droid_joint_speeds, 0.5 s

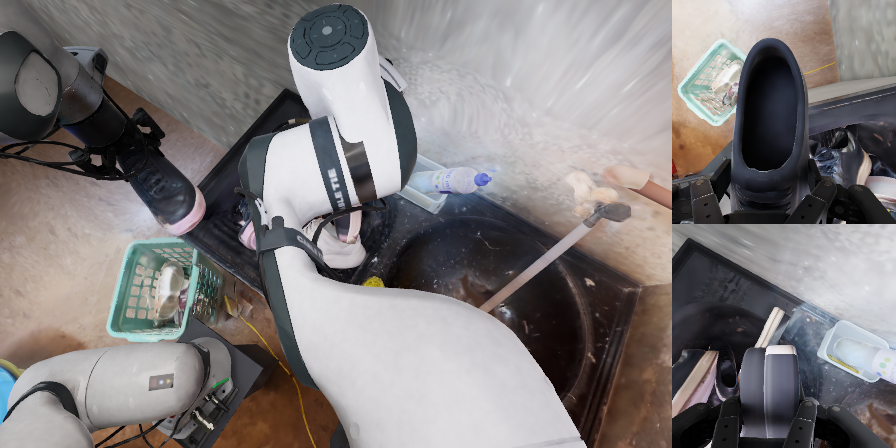R joints 27 9 14 -102 -15 126 20, 540 158 1050, 32 5 -95, 43 -90 10, 45. L joints 39 -30 1 -140 0 110 -37, 300 501 1031, 0 -1 -100, 97 -25 0, 77. Camera 229 6 1572, 30 18 -94, 54 -84 1

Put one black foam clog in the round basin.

[-0.10, -0.23, -0.10, -0.28, 0.14, -0.04, 0.08, 0.94, 0.00, 0.00, 0.00, 0.00, 0.00, 0.00, 0.00, 0.58]
